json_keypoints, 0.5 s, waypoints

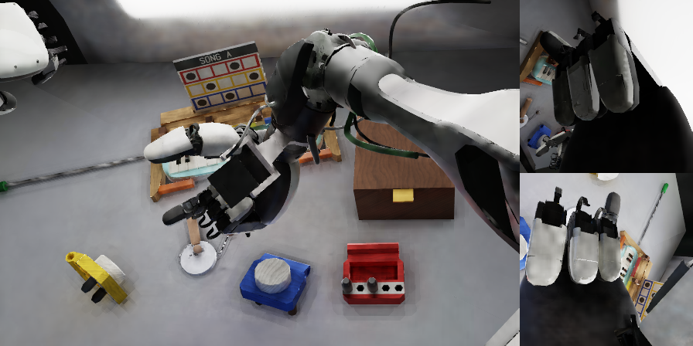R 370 99 175, -1 99 14, 9 -14 99, 88, tips 33 132 71, 39 15 80, 22 76 5, 36 77 -8, 48 76 -26. L 520 357 191, -1 -1 -100, 83 -55 0, 31, tips 37 -95 65, 37 -37 68, 23 -70 6, 37 -68 -8, 51 -65 -21. Camera 6 -211 719, 56 29 -77, 20 -96 -22
{"right": {"points": [371.5, -19.3, 157.8, 365.3, 107.2, 121.8, 375.1, 91.7, 228.5], "thumb": [33.0, 131.7, 71.5], "index": [38.7, 14.9, 80.0], "middle": [22.4, 76.3, 5.4], "ring": [35.6, 77.0, -7.9], "little": [47.9, 75.8, -25.9]}, "left": {"points": [521.0, 358.5, 310.7, 541.6, 343.2, 190.7, 498.9, 371.5, 190.7], "thumb": [36.9, -95.1, 65.2], "index": [36.9, -37.1, 67.5], "middle": [23.1, -69.9, 5.6], "ring": [37.4, -68.1, -8.4], "little": [50.8, -65.4, -21.2]}}

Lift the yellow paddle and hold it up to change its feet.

{"right": {"points": [405.1, 21.5, 165.3, 382.0, 137.9, 105.6, 339.3, 127.6, 210.7], "thumb": [33.1, 131.2, 71.5], "index": [38.9, 15.4, 80.0]}, "left": {"points": [521.1, 360.3, 310.8, 544.4, 344.0, 190.7, 496.2, 375.8, 190.9], "thumb": [36.9, -95.0, 65.1], "index": [36.9, -37.7, 67.3]}}
